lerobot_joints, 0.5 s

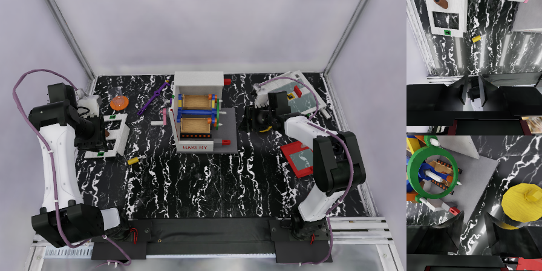R joints 11 98 57 -6 -26 4, 384 -146 92, 52 55 -65, 42 -83 -36, 47. L joints 15 72 84 -83 10 12, 210 345 245, 36 -9 -93, 2 -99 11, 26. Camera -183 11 959, 52 1 -86, 0 -100 -1
{"right_j1.pos": 11.3, "right_j2.pos": 97.8, "right_j3.pos": 57.2, "right_j4.pos": -6.0, "right_j5.pos": -26.1, "right_j6.pos": 4.0, "right_grip.pos": 55, "left_j1.pos": 14.5, "left_j2.pos": 72.2, "left_j3.pos": 83.8, "left_j4.pos": -82.8, "left_j5.pos": 10.4, "left_j6.pos": 11.7, "left_grip.pos": 30}

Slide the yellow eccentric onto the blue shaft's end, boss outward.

{"right_j1.pos": 11.6, "right_j2.pos": 100.9, "right_j3.pos": 67.3, "right_j4.pos": -18.3, "right_j5.pos": -18.3, "right_j6.pos": 26.1, "right_grip.pos": 56, "left_j1.pos": 14.5, "left_j2.pos": 72.2, "left_j3.pos": 83.8, "left_j4.pos": -82.8, "left_j5.pos": 10.4, "left_j6.pos": 11.7, "left_grip.pos": 30}
